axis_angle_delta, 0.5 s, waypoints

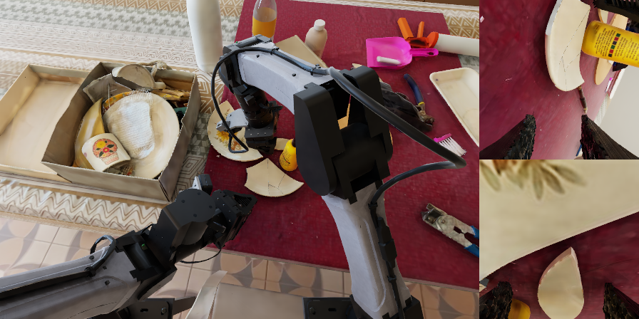R 390 -81 16, -10 -33 -94, 99 -16 -5, 63. L 210 -21 55, 50 -68 -53, 43 -34 84, 34. Camera 59 -4 561, 45 0 -89, 0 -100 0

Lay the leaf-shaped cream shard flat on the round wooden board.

right position: 0.5 -1.0 -0.1; rotation: -0.46 -0.87 0.19 2.8; gripper: 6.2
left position: 0.5 -0.2 -2.0; rotation: -0.64 -0.74 0.20 3.4; gripper: 3.4
